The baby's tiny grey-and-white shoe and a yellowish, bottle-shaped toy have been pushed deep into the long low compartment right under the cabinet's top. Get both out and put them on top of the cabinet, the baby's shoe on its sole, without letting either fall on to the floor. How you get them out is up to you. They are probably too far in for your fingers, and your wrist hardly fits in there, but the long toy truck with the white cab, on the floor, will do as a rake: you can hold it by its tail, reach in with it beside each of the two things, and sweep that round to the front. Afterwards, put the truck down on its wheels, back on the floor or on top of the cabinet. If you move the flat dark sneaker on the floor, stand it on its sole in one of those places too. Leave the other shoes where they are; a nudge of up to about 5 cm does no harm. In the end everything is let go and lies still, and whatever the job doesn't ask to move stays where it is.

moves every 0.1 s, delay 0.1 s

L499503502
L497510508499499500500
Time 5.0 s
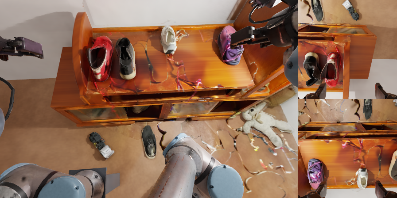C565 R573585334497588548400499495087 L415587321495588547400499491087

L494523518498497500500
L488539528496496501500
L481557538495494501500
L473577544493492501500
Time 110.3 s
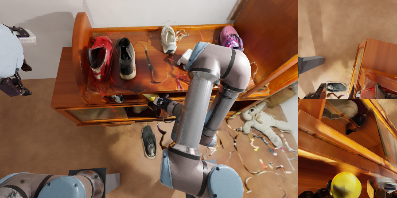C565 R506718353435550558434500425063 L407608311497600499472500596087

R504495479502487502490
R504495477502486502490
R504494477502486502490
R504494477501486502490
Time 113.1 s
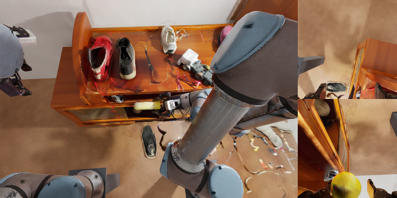C565 R509698328418557507492500400063 L407608311497600499472500596087

R505476503500498500490
R506477504
R507477504500499502490
R508477505500499503490
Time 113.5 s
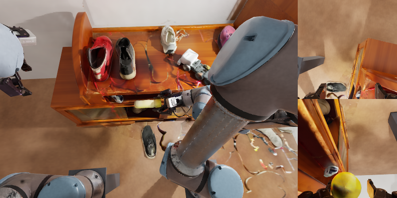C565 R510692329418557505494500400063 L407608311497600499472500596087

R508477505501499504490
R508477505501500505490
R508477506501500505490
R508477506501501505490
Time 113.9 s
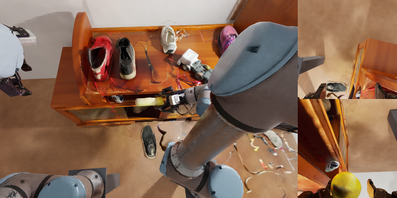C565 R511687330417555504494500400063 L407608311497600499472500596087

R509477508501503505490
R509478509501505505490
R509478510501507504490
R509479513501510504490
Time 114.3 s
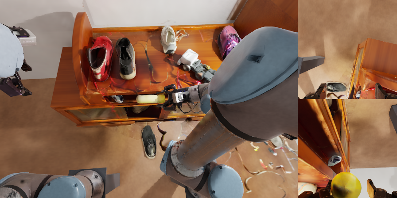C565 R513682331415552506493500400063 L407608311497600499472500596087

R509480515500513503490
R508482515500515503490
R508484518500519502490
R507486520500522502490
